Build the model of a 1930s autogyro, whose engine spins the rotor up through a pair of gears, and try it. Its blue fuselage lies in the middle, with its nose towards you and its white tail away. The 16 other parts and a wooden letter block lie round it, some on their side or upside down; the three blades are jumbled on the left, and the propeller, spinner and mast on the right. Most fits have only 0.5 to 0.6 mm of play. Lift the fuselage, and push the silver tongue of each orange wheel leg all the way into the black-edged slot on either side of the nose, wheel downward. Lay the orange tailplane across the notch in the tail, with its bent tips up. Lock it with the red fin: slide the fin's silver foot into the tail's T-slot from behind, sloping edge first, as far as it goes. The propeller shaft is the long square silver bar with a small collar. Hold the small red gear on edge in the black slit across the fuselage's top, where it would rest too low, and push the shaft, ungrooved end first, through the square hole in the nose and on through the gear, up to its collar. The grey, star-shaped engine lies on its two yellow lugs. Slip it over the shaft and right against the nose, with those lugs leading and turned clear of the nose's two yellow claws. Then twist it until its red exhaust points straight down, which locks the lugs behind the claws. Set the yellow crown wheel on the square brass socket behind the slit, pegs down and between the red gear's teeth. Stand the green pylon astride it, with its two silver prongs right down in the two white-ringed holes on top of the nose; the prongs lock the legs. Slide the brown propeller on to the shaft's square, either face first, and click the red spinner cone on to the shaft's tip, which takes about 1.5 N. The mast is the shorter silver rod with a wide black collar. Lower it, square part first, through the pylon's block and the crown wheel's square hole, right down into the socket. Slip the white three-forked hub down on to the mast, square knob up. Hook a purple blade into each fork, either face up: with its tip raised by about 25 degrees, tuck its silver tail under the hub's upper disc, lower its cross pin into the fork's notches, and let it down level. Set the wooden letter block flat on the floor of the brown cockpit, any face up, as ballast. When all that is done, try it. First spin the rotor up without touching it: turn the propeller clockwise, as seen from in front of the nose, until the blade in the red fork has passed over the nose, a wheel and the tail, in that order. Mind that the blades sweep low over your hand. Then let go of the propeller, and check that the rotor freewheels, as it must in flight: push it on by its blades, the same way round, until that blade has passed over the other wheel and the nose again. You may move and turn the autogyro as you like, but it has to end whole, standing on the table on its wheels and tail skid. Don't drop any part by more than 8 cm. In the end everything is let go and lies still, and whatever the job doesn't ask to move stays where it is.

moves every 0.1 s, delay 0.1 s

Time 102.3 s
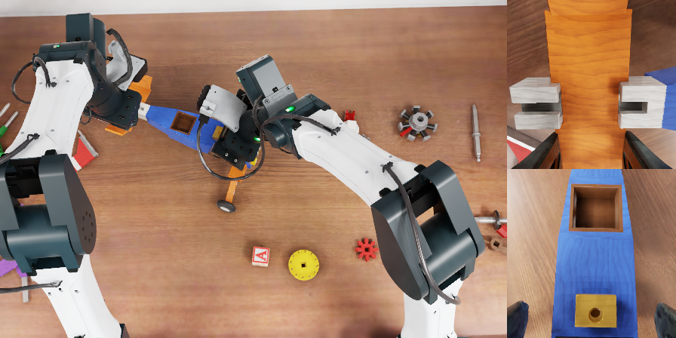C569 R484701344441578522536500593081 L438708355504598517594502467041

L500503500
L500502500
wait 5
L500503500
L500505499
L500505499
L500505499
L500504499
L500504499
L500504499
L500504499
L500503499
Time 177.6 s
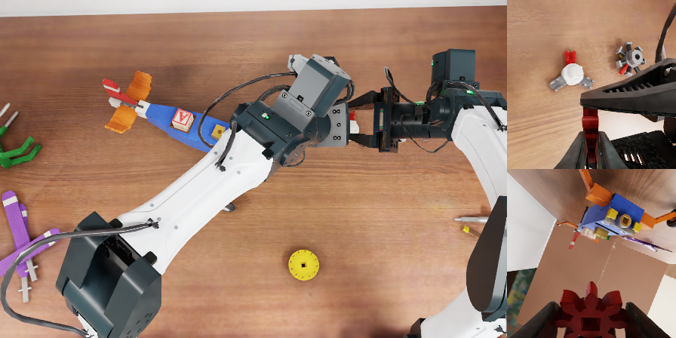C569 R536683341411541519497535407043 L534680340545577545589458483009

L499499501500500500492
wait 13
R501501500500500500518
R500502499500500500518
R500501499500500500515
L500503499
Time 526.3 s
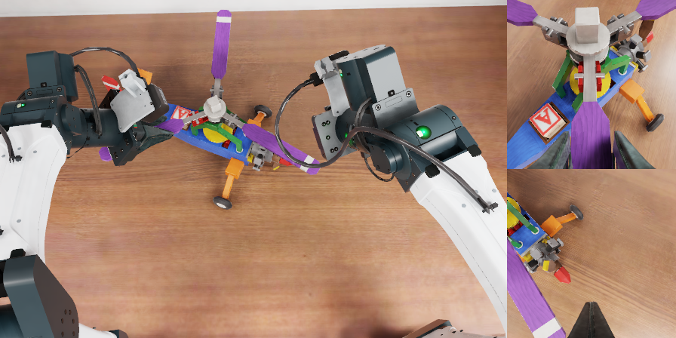C569 R529665333477583551592501539000 L465680337568564534543502410039

L499498501
L499498501
L500498501
R508511494497502507500 L495494498
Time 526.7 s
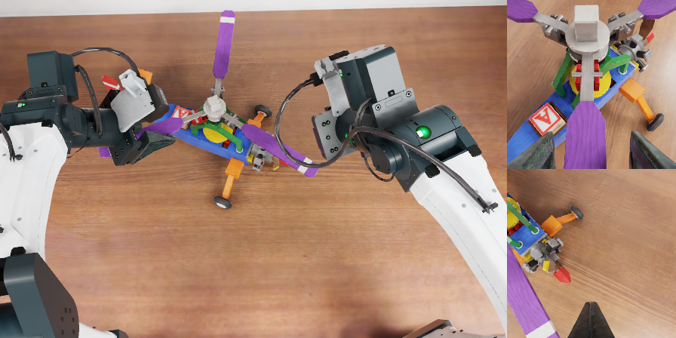C569 R529665333477583551592501539000 L465680337568564534543502410049

R517521489494503515500 L491490494
R520527486491504521500 L484481490
R514524486491503524500 L477471491503501500500
R504520488491501524500 L481455497507502501500
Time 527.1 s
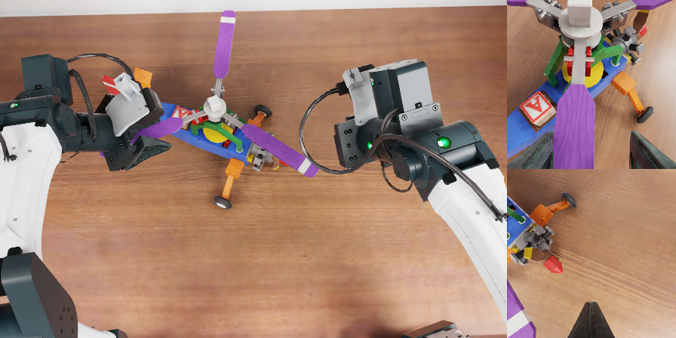C569 R537673331471583548594514532000 L462680334568566531545496411049

R499518489492500523500 L489446502509503500500
R496515491493499521500 L496445503509503500500
R497516492493500523500 L498462503507502499500
R497518494492501525500 L499479503505502499500
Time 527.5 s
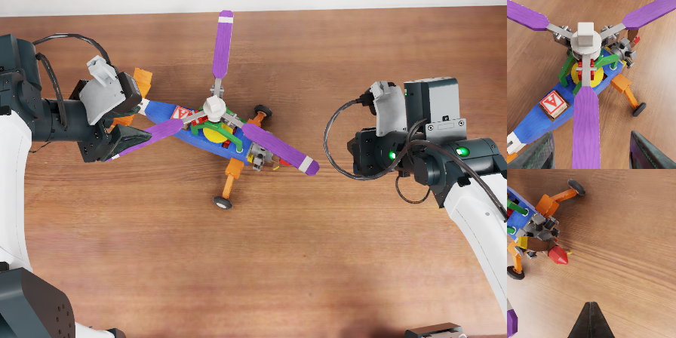C569 R540681329456579542590535526000 L458666333567566533544500410049

R495522495491502527500 L499490502503501499500
R491525497489502528500 L499492502503501499500
R488529498487502528500 L499492502
R486529499486502528500 L499492501
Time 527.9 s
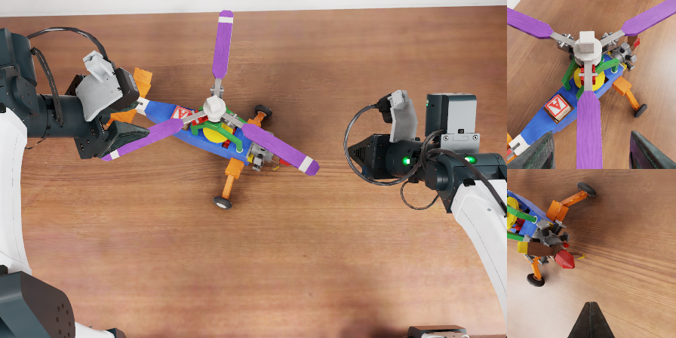C569 R541689330438568540578560518000 L458664334567566534543502410049

R484527501486502528500 L500493502
R482527502486502529500 L501496501
R480528503485502529500 L501498500
R478528503483502529500
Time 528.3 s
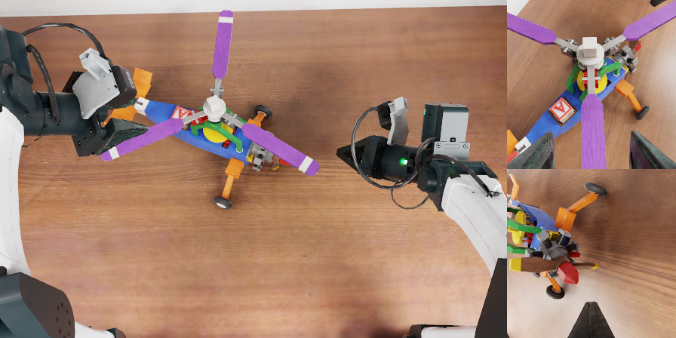C569 R538697334426555539563577512000 L458663334568564535543503410049

R478525503483502527500
R478522501483502523500
R480519498483501520500
R482515496485500516500
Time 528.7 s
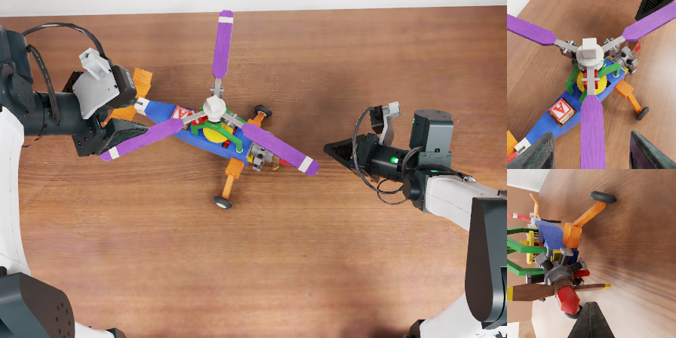C569 R534705339417539540544590504000 L458663334568564535543503410049

R484514495486499513500
R486512496489499510500
R487511497491499508500
R488511496491498507500
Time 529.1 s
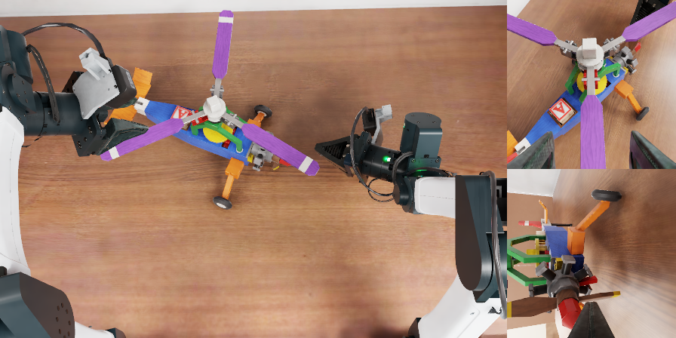C569 R530707340413532539533594496000 L458663334568564535543503410049

R488511496492498507500
R489510497494498506500
R489510498494499506500
R491508496494498504500
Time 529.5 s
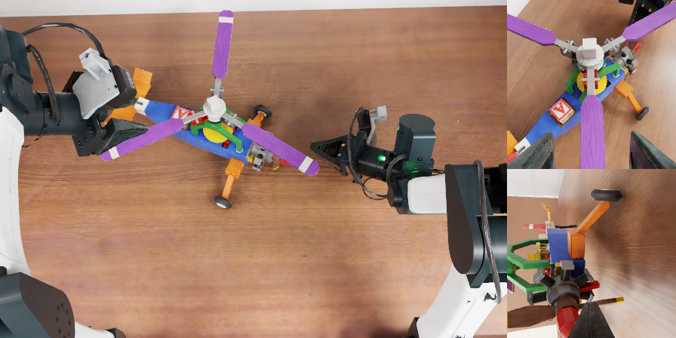C569 R528709342412527538527596493000 L458663334568564535543503410049

R493508494494498503500
R494506495496498502500
R494505495497498502500
R494505495498497501500
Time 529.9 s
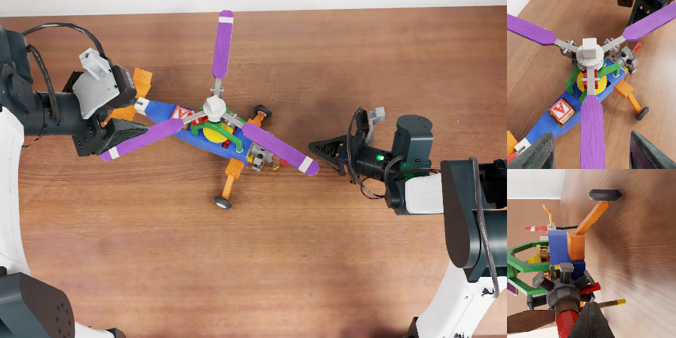C569 R528710342412527538525596490000 L458663334568564535543503410049

R494505494498497501500
R496505495
R498503497
R499502498
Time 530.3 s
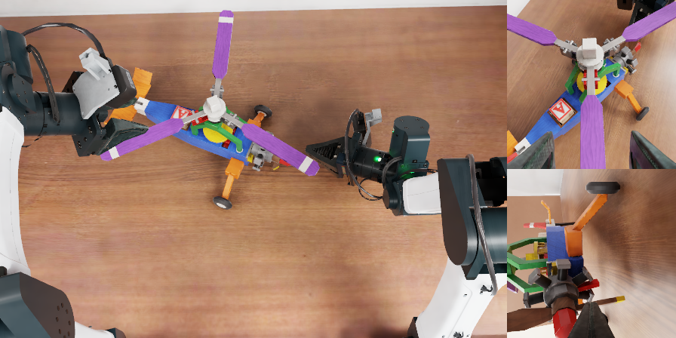C569 R527711341411527536524596489000 L458663334568564535543503410049

hold
hold
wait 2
R493502503
R485504505
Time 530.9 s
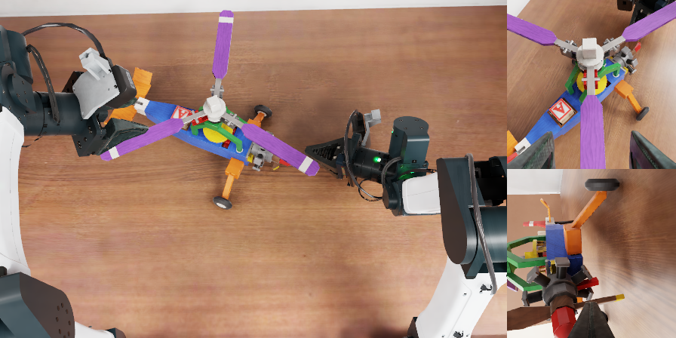C569 R526711340410527535524596489000 L458663334568564535543503410049

R482504508
R484503512
R488501517501503500500
R488499519502504500500
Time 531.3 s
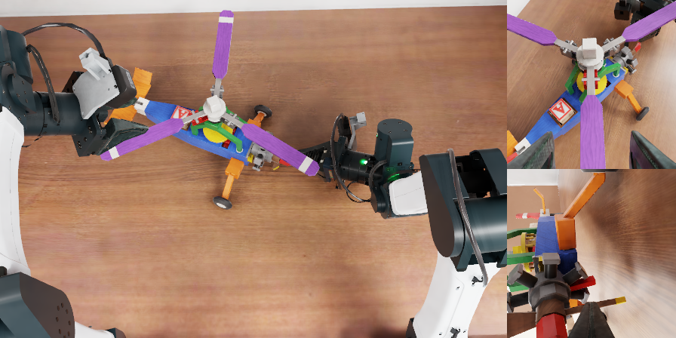C569 R520714339409527532524596489000 L458663334568564535543503410049

R488500518501504499500
R487500517501504499500
R488500518501504499500
R488500518501504500500
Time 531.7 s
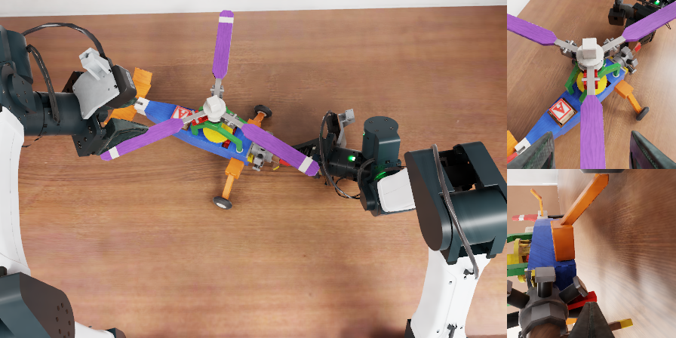C569 R514715342409527531525596489000 L458663334568564535543503410049

R491503512501504499500
R494505506501504498500
R494507496500504497500
R493509488500504497500
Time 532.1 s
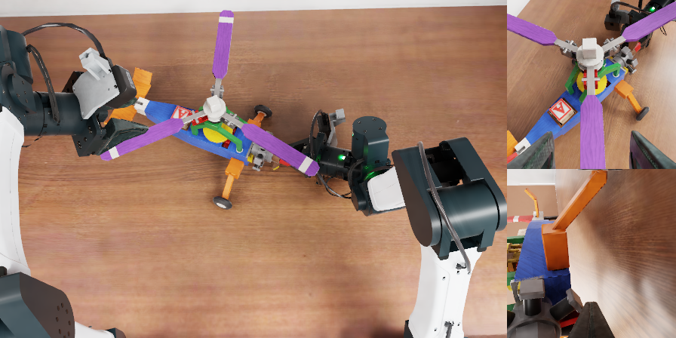C569 R511717342409527532525596489000 L458663334568564535543503410049

R492508480499504497500
R492504479499504498500
R491497477499504500500
R490489479501504502500
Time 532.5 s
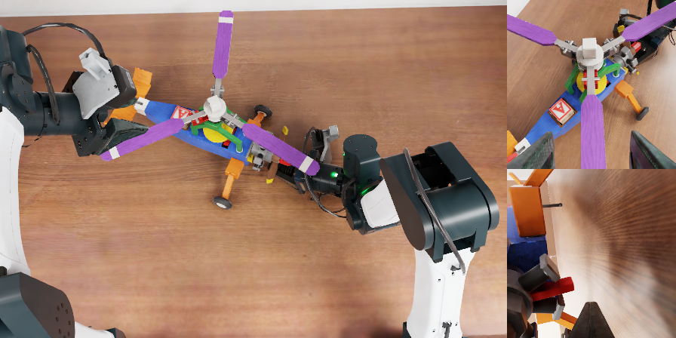C569 R508720334410530532528595488000 L458663334568564535543503410049

R491478483502503504500
R493471487502503505500
R496461498504504507500
R499456506506504508500
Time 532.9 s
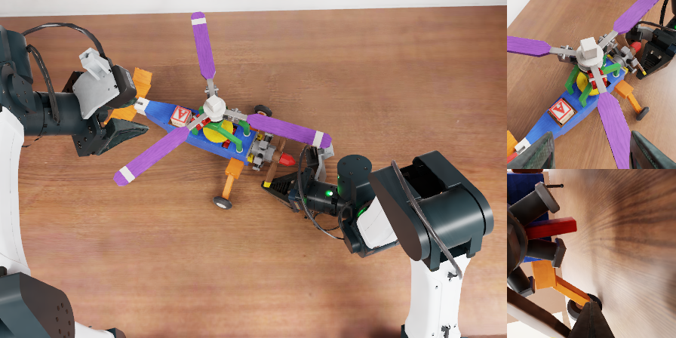C569 R505718325409528531526596487000 L458663334568564535543503410049

R503457512506504508500
R505458514506504509500
R507462517506503509500
R509464520506502509500
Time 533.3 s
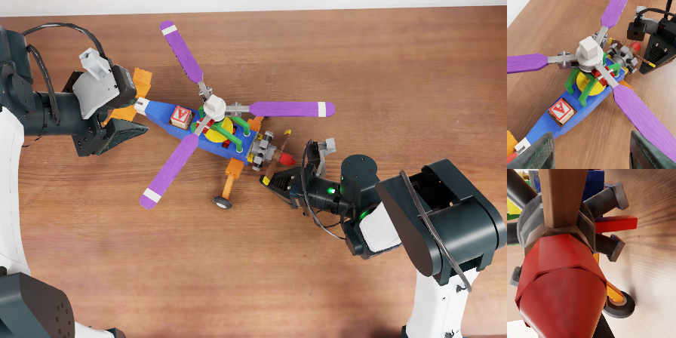C569 R505709326408521533518598490000 L458663334568564535543503410050

R511469524506502508500
R510470528507502508500
R510475529507502506500
R509482528505503504500
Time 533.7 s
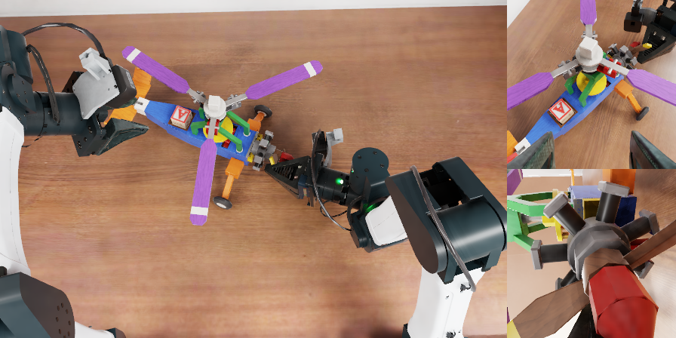C569 R507705330407514533512599492000 L458663334568564535543503410050

R508487524505503503500
R508489523504504502500
R508491523503504501500
R509491524503505500500
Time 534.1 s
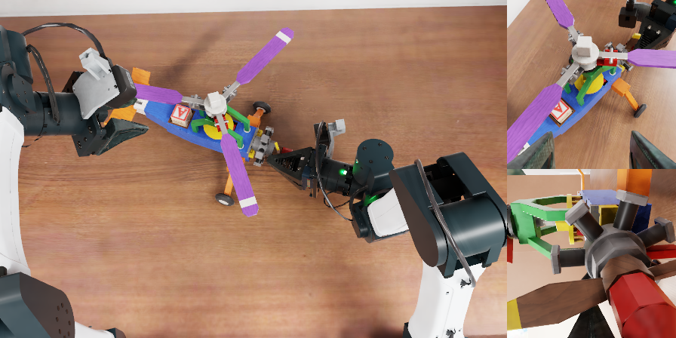C569 R508703333406511531510599494000 L458663334568564535543503410050

R509492523503505500500
R509493523503505499500
R509495523503505498500
R509494522503505498500
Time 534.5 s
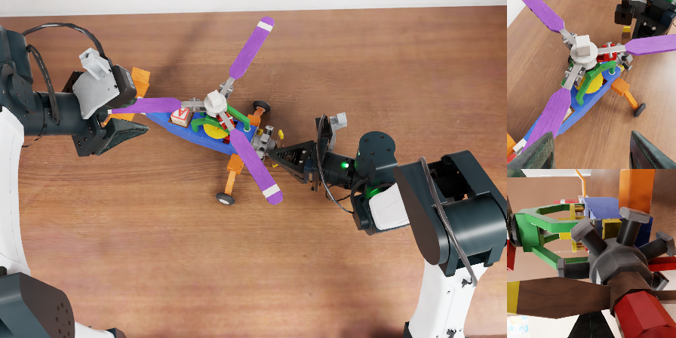C569 R509703335406512531510599493000 L458663334568564535543503410050

R508494519504505499500
R508493519504507499500
R508494519504507499500
R508494519504507499500
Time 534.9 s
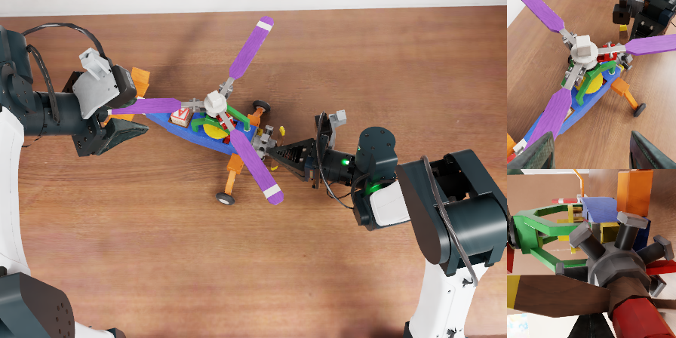C569 R509703336405512529511599493000 L458663334568564535543503410050

R508493519504507499500
R508494519503507499500
R507494517503507499500
R506495512503506500500
R504496507502504500500
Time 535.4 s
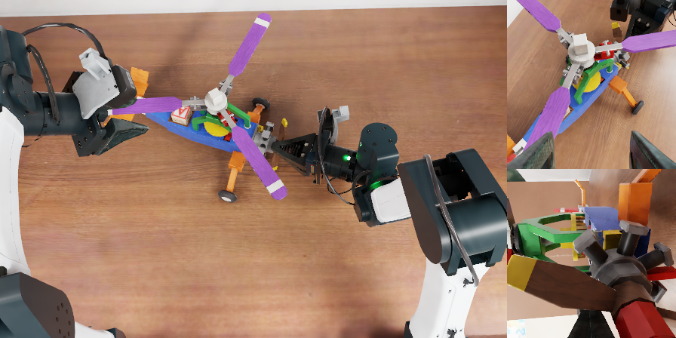C569 R510702339407513533511599494000 L458663334568564535543503410050

R502497504
R500497501
R499497499
R498497498
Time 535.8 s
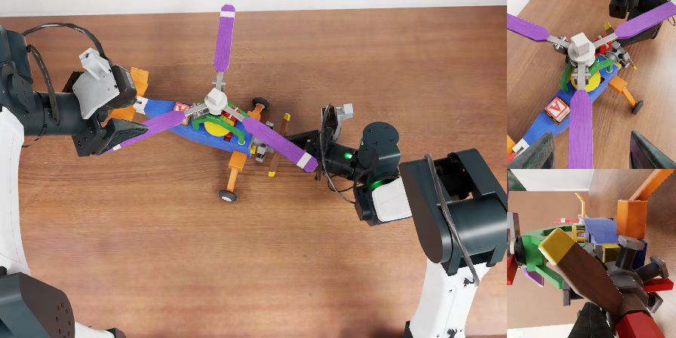C569 R511702341408513537512599494000 L458663334568564535543503410050

R498497497
R498498497
R498498497
R498498497
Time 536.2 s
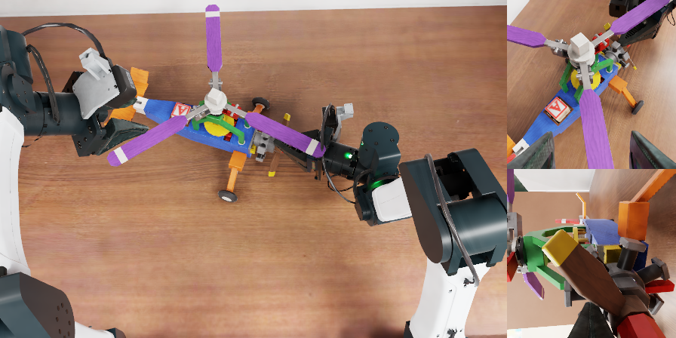C569 R511702341408513537511599495000 L458663334568564535543503410050

R499499497
R499499497
R499499497
R502500512500495499500
R505501527499491498500
R505500525501492498500
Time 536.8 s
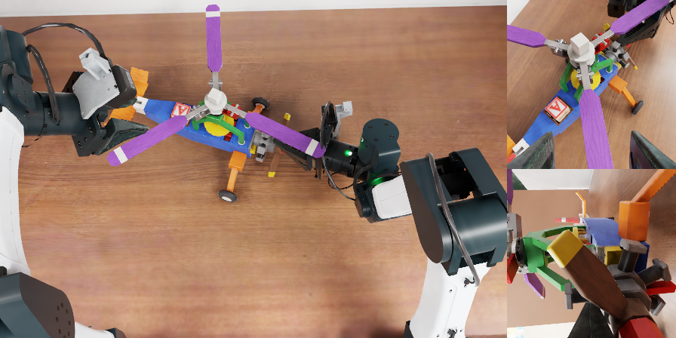C569 R511701343407513534512599493000 L458663334568564535543503410050

R504510516502495497500
R500525505498495495500
R500534504496496493500
R501535505498497492500
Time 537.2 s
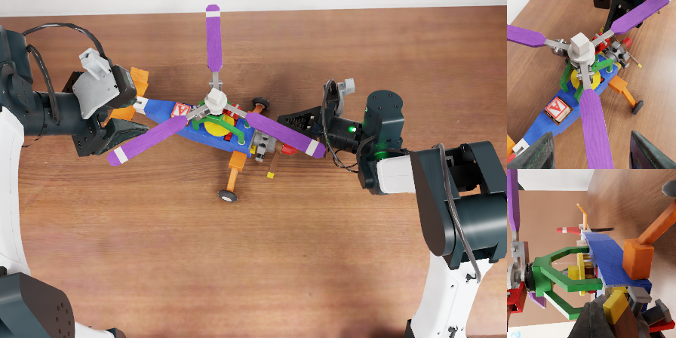C569 R513701352407517531516599493000 L458663334568564535543503410050

R501538502498498492500
R500541500498498492500
R498542492498499493500
R496542486497500493500
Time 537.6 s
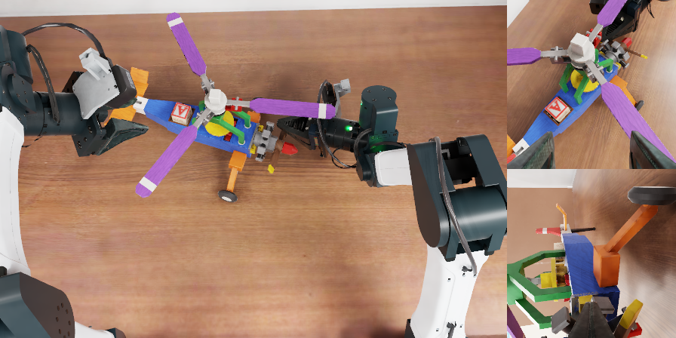C569 R513708352407523529522597493000 L458663334568564535543503410050

R493538477496500493500
R492536471495500494500
R491531473495499495500
R491524474496498497500
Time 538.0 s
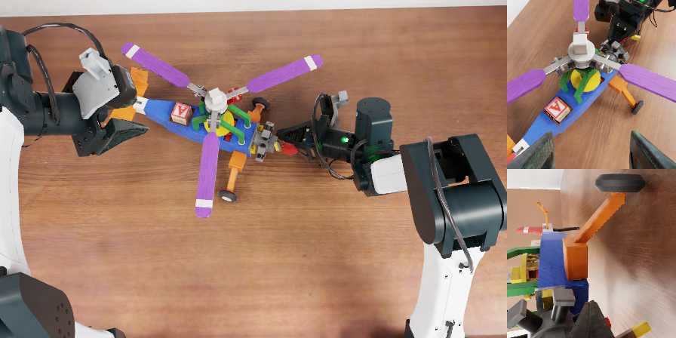C569 R513713350409527532526596493000 L458663334568564535543503410050

R490520471495497498500
R488518469495495498500
R488515471495495499500
R490509478497496500500
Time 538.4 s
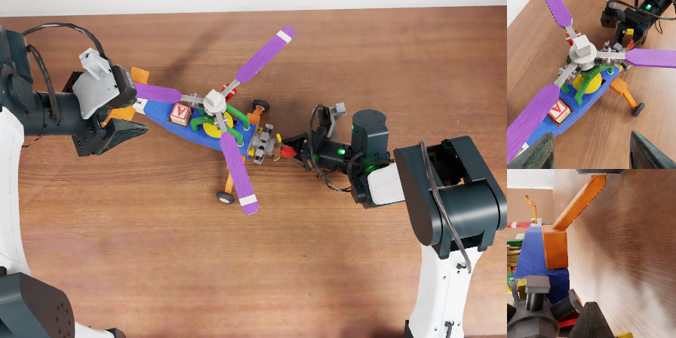C569 R512717345410529533528596491000 L458663334568564535543503410050

R492507481497497500500
R492506480496497500500
R492505479497497500500
R492503480498497501500
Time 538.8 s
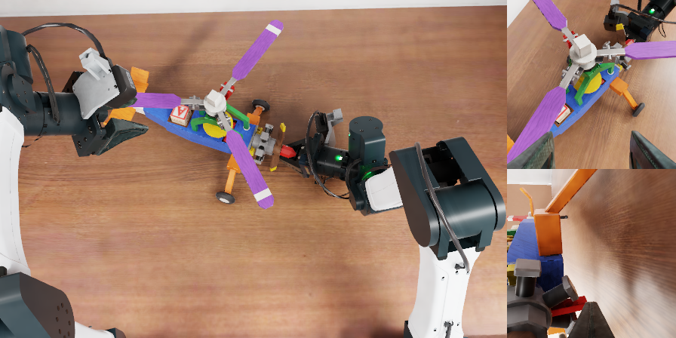C569 R511718342410529532528596491000 L458663334568564535543503410050

R493502483498497501500
R494502486497497500500
R494502487497497500500
R494502488498497500500
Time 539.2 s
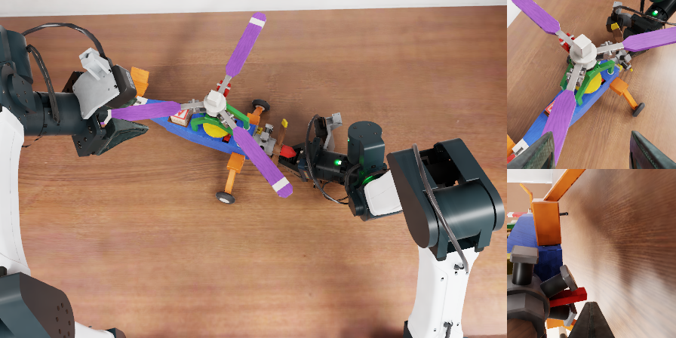C569 R510718341410529532528596491000 L458663334568564535543503410050

R494502488497497500500
R494502488497497500500
R496502490498497500500
R497502493
